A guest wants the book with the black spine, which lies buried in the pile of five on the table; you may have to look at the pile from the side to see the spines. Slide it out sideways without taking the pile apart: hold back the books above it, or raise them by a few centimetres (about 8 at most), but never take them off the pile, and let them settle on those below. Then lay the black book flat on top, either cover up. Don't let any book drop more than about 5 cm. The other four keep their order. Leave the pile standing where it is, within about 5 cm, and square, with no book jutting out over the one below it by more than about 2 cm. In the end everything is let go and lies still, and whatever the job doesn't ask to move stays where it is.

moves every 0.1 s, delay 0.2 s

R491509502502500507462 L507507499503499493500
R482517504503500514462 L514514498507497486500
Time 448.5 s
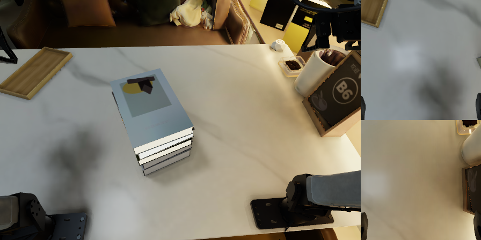C555 R583566347497587550600500506098 L407568335496589546600500507098

R473522506505500520479 L522517497510496479500
R468516508508500523500 L525510498514496476500
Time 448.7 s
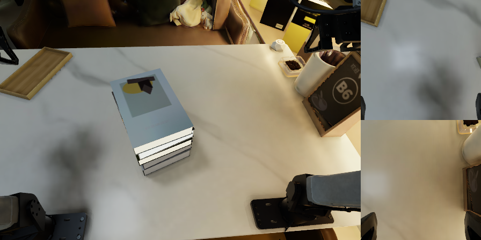C555 R582569347495587549600502506072 L408571335498589545600498508098

R466510510511500525500 L528504502516497474500
R465509512511500526500 L529505504516498472500
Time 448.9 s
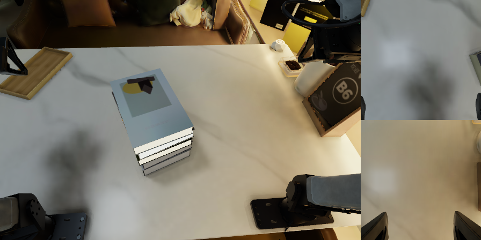C555 R579575347488588547599510506061 L410576333505589545599489511098

R464508512509499527500 L530506505515499471500
R463508512508498528500 L531505504515500471500
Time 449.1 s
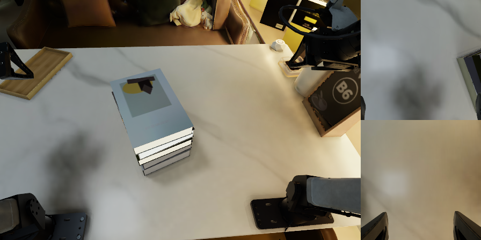C555 R575579347480585549598520505061 L413579332514585550596477512098

R462506511507496528500 L532502504514502471500
R461506509507495528500 L532500503514503471500
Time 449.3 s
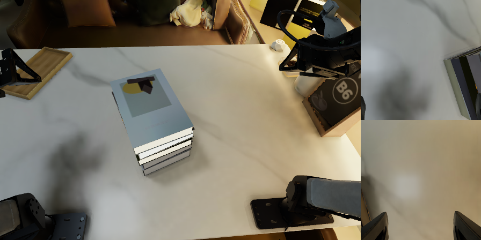C555 R571583348470582550595531505061 L417583331524581554592464513098

R460504509507494528500 L532499503512504470500
R460503508506493528500 L532500501511505470500
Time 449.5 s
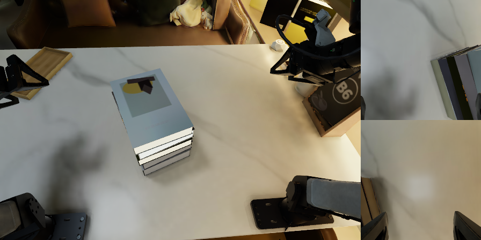C555 R566588349461578549590543505061 L421586331534575557587451512098

R460502507505493528500 L533499500510506470500
R460501506504492527500 L533499498510507470500
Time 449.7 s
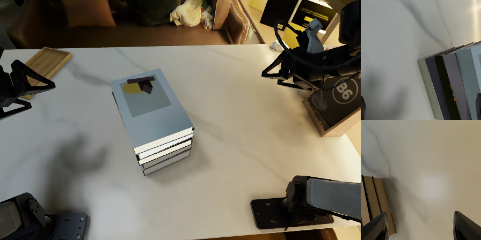C555 R562592350451572549585553506061 L425588330544568558579440511098

R460503505502491527500 L533498497509508470500
R460504505501490527500 L533497497508509470500
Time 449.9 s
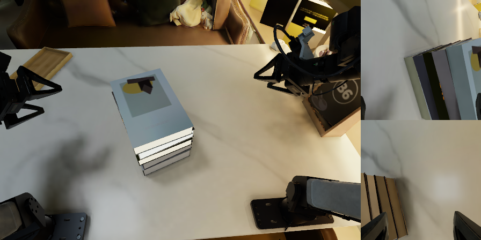C555 R557594350442566548578562508061 L429591330554561558570430509098

R461506505499489527500 L533496496507511471500
R461507504499488527500 L534496495507512471500
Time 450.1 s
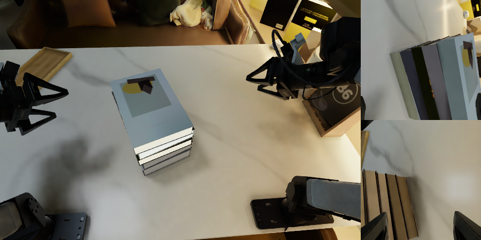C555 R552597351434559545570571510061 L433594329563552558560420507098

R461505503498487526500 L536497494505514471500
R461504501498487525500 L536500493503515471500
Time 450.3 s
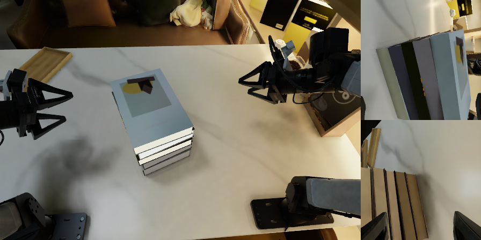C555 R547600351426553541561578510061 L437596328570544556550414504098

R461503501498486524500 L533497493502515474500
R461503499497486524500 L530495493502514476500
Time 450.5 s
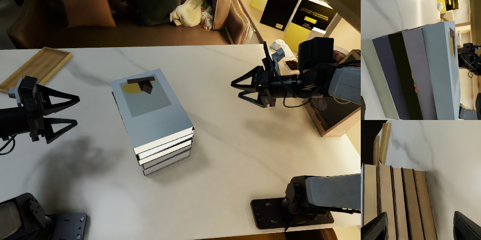C555 R542604351419546536552585510061 L442599327578534552539408502098

R463502499497485523500 L525492495503513480500
R465501498497485521500 L521491495503512483500
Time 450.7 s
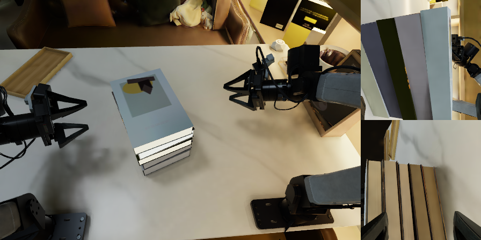C555 R537607351413539530543590509061 L446602326585526547528404502098

R468498497498486519500 L517490497503511486500
R470498496498486518500 L516490496503510488500
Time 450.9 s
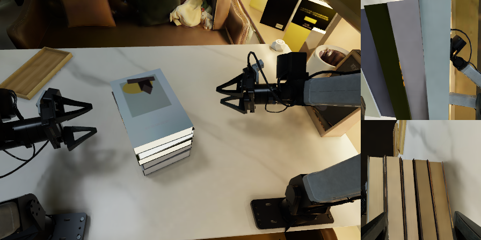C555 R532610351408531523534594507061 L450603325589519542520402502098

R472497495498486516500 L514490495503509490500
R474498495498486515500 L512489495503509491500
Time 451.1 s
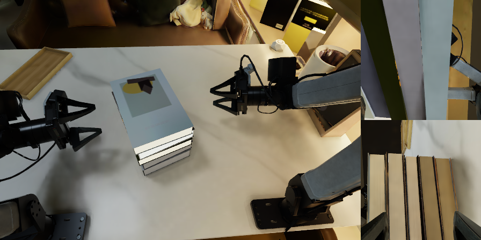C555 R527612352405525518526596506061 L452604325591514539514401503098

R475497493498486513500 L511488495504509493500
R477498492498487512500 L511490495504509494500
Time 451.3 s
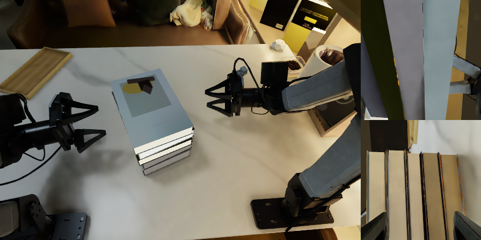C555 R523614352403519513519598504061 L454604325592511537510401504098

R483495492499489509500 L509490494504507495500
R485494493500490508500 L507492494504507496500
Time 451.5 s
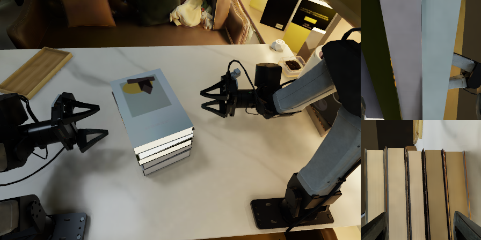C555 R520616352401514507514599502061 L455604325593508535507400504098

R487494493500490507500 L507491493505506497500
R486497494499490507500 L507491493505507497500
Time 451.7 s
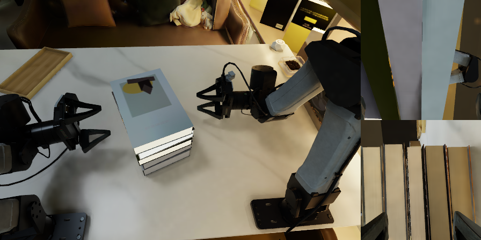C555 R517617351401510504510599501061 L456605325594506533504400505098

R489496495500492505500 L506493492504506498500
R490493497501493505500 L505494493503506498500
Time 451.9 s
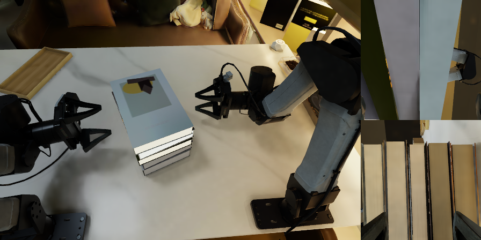C555 R516617350400508501508600499061 L457604325595504532503400504098

R490491498503493504500 L506494493504505499500
R489495498502492504500 L506497493502505498500
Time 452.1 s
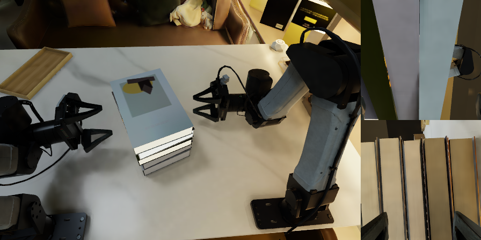C555 R515618350400506498506600497061 L457604325595503531502400504098

R488498497500492504500 L506498492502505498500
R489499497500493504500 L506498493502505499500
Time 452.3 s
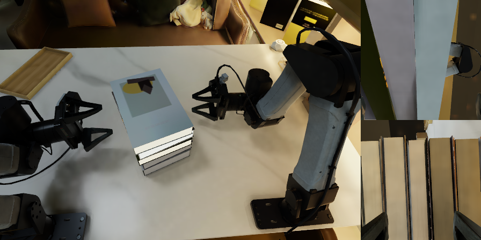C555 R514617350400504497504600498061 L458603325595502530502400503098

R492498497501494503500 L505495493504505499500
R495495497502495502500 L504494494504504500500
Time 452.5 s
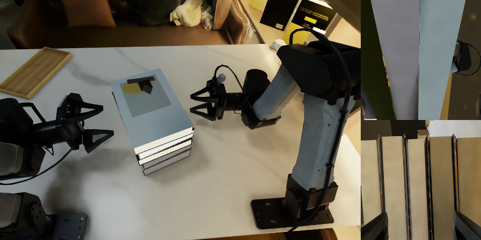C555 R512618350400503495503600497061 L458604324595502530500400505098

R496493498503496501500 L503496494503504500500
R497495499502496501500 L503497494502503500500
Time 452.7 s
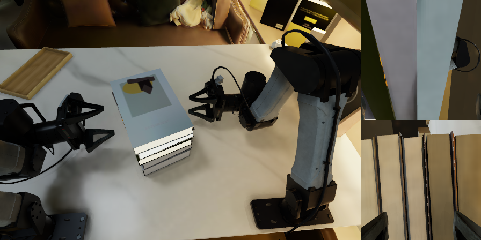C555 R512619349400501493502600495061 L459604324596501529500400504098

R497496499502497501500 L503497494502503500500
R497496499502497501500 L502498495502503500500
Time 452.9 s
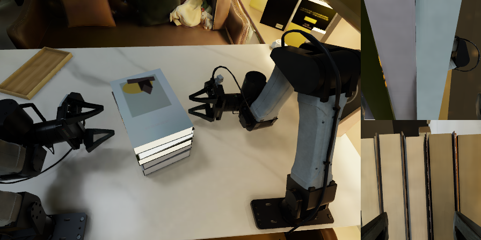C555 R512618349400501493502600496061 L459604324596501528500400503098

R497497499502497501500 L501499496
R498499498 L501500498
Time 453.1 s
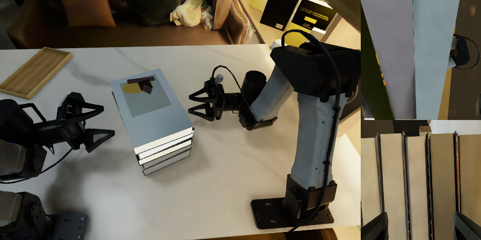C555 R512618349400501492501600497061 L459603323596501527500400502098

hold
R500502499
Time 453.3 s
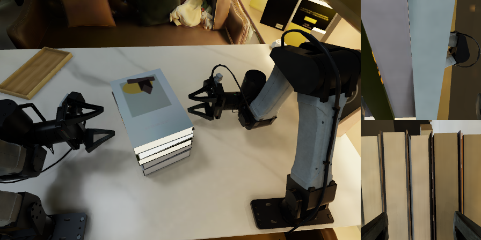C555 R511617349400500491501600498061 L459603323597500526500400501098

R500503500
hold
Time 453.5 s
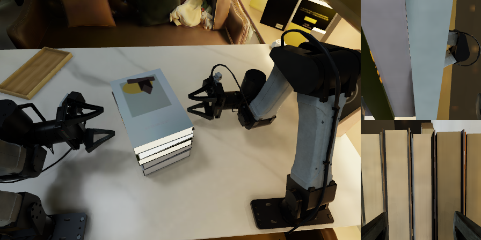C555 R511617349401500490500600499061 L459602323597500525500400500098

hold
hold
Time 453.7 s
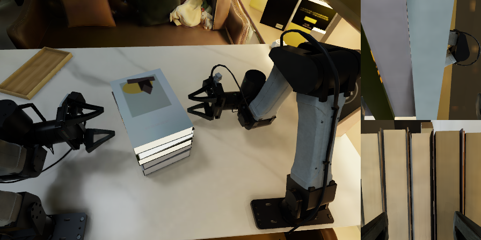C555 R511617349401500489500600498061 L459603323597500525500400501098

hold
hold
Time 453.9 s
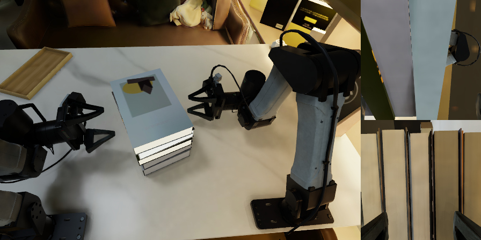C555 R511617349401500489500600498061 L459603323597500525500400501098

R489500493500498500500 L503502501
R478500486500496500500 L507505501500499500500
R474501484500496500500 L513505504500497500500
R476501487500497500500 L515503508501494500500
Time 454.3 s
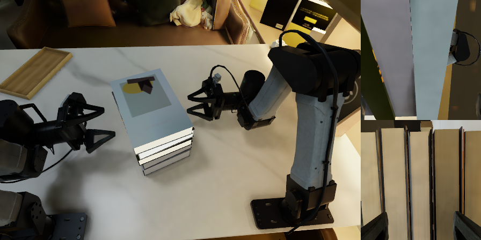C555 R509617347401500487501600498061 L460603322597501524500400502098

R485501496 L515499513502491500500
R491500501500503500500 L513498517502490500500
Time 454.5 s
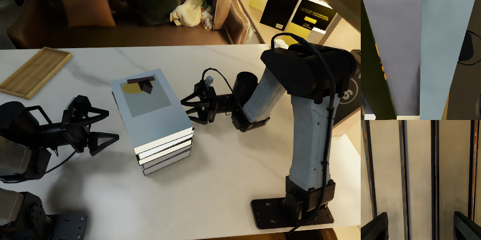C555 R505617343402500481501600498061 L463605321597501522500400503098

R495500505500504500500 L513497519502490500500
R497500505500504500500 L513497520502490500500
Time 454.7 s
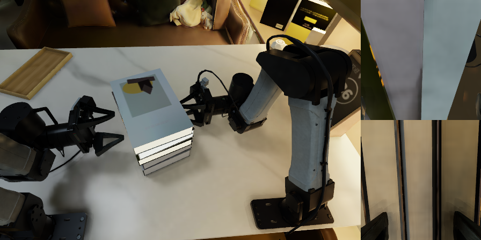C555 R502617341402500480501600498061 L466605321597501523500400503098

R497500504500503500500 L511496520502491500500
R498500503 L509495521502491500500
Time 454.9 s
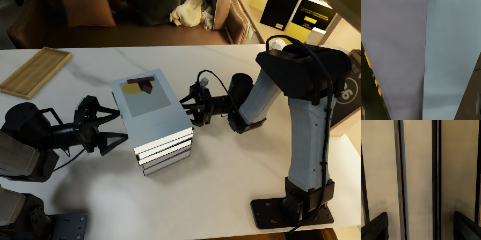C555 R502617342402500481501600498061 L469605322597501525500400504098

R498500502 L507494521503492500500
R498500502 L507494522503493500500
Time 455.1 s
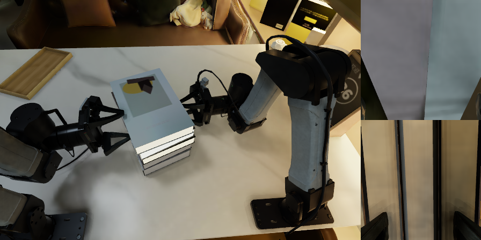C555 R502617342402500482501600498061 L471606323596502527501400504098

R498500501 L507494522503493500500
L507494521503493500500
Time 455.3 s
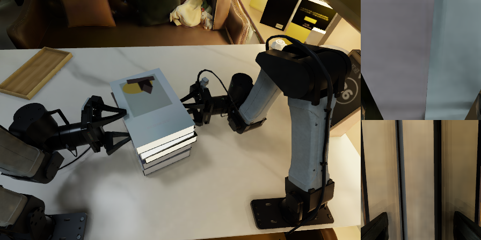C555 R502617342402500482501600498061 L472606323596502528501400504098

L506495520503493500500
L505495520503493500500
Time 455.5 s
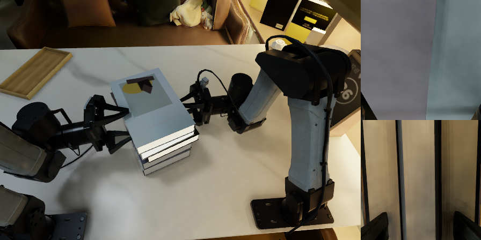C555 R502617343401500483501600498061 L473606324596502528501400504098

L503495519503494500500
L502494517503494500500
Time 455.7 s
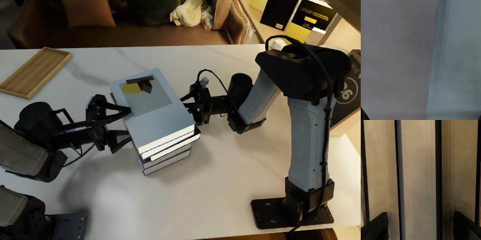C555 R501617343401500483501600498061 L474606325596502529501400504098

L501493517503495500500
L500493516503495500500
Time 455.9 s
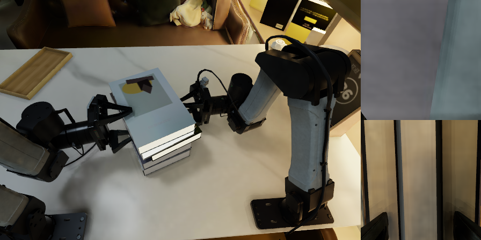C555 R501617343401500484501600498061 L475606325596502530501400504098

L500493516503495500500
L500493516503495500500
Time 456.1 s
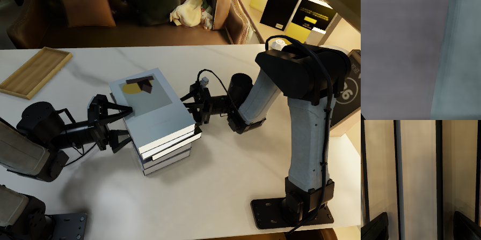C555 R501617343401500484501600498061 L475606325595502530501400504098

L500493514504495500500
L499494511504496500500
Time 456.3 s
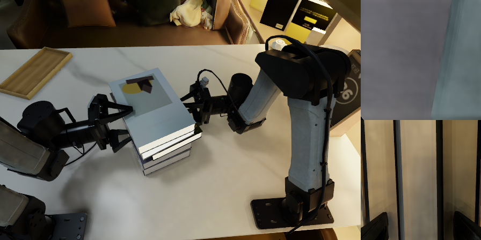C555 R501617343401500484501600498061 L475606326595502530501400505098

L499495507504497500500
L499495504504498500500
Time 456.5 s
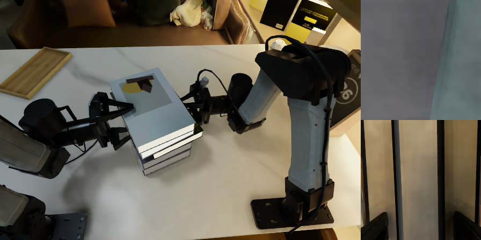C555 R501617343401500484501600498061 L475606328595502532501400505098

L499496501503499500500
L500497500
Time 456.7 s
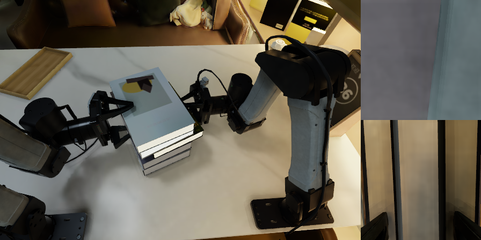C555 R501617343401500484501600498061 L475605329594502534501400504098

L500497499
L500497499
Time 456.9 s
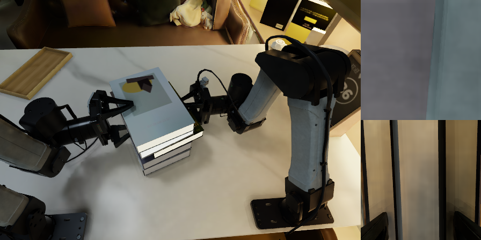C555 R501617343401500484501600498061 L475605330594502534501400504098

L500497499
L500497499
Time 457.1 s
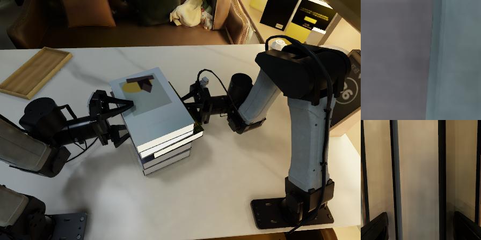C555 R501617343401500484501600498061 L475605330594502534501400504098

L500497498
L500498498
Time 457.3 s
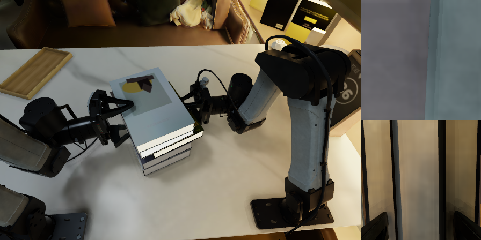C555 R501617343401500484501600498061 L475605330594502535501400503098

L500500498
L501500498
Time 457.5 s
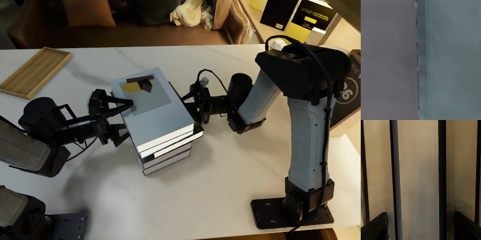C555 R501617343401500484501600498061 L475605330594502535501400502098

L500501498
R501500500500500500460 L500501498500501499460
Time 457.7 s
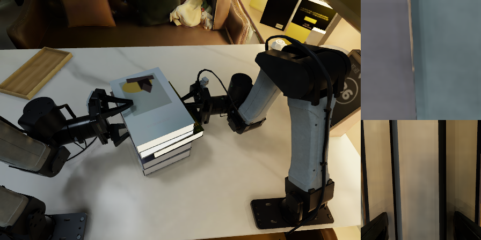C555 R501617343401500484501600498061 L475604330594502535501400502098

R502500501500500500460 L500501498500501499460
R503497501500500500460 L500491498499501500460
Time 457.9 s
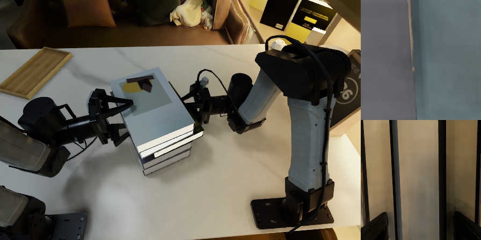C555 R501617343401500484501600498052 L475604330594501535501400501089

R503493501500500500470 L500480498499501500460
R504491502500500500470 L500474498499501500460
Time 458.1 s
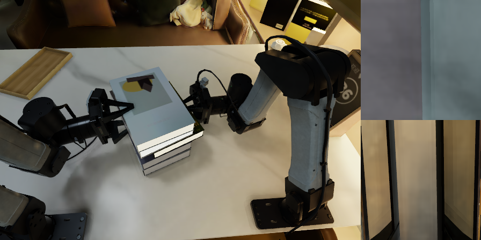C555 R501618343401500484501600498031 L475604330594501535501400501070

R506489502500500500470 L500471499501501499460
R515488507 L496478499
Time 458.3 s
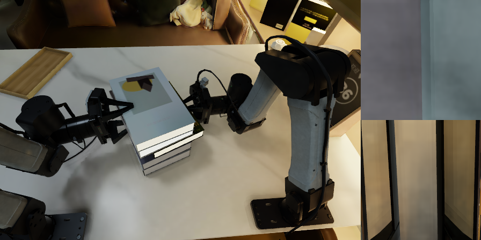C555 R501618343401501484501600498031 L474602329594502535501400503070

R524489511500501500490 L493486498
R535489516501503500490 L489489495502503499490
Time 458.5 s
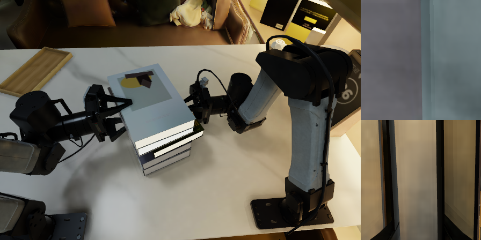C555 R501617343401501484501600497031 L474599329594503535502400503070

R544489522501505501490 L486488492503504499490
R536490519501505501490 L490486491505505498490
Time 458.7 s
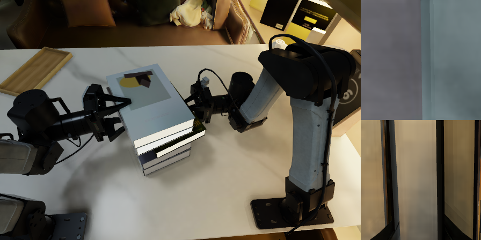C555 R503617343402501483502600497031 L473599329593504536502400506070

R536490518502506501490 L491487487506506498490
R537490517503507501490 L491491485505507499490
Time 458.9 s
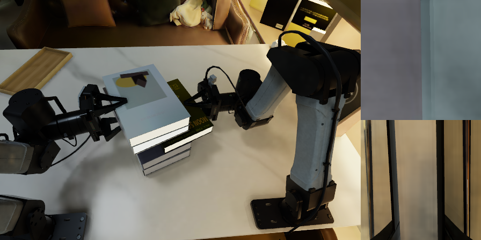C555 R509617347401501486502600496031 L471599329593504536502400507070

R531490513503506501490 L491491486505506499490
R534490516503509501490 L492494486505505499490
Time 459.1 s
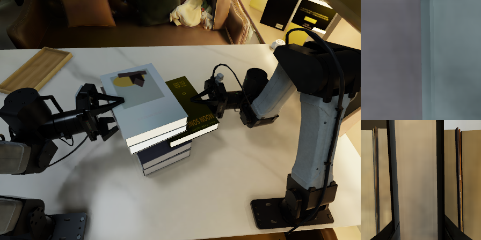C555 R514617350401501489502600495031 L469598329594504535501400506070

R534490515503510501490 L494497485504505499490
R530488511503508501490 L496502486504505499490
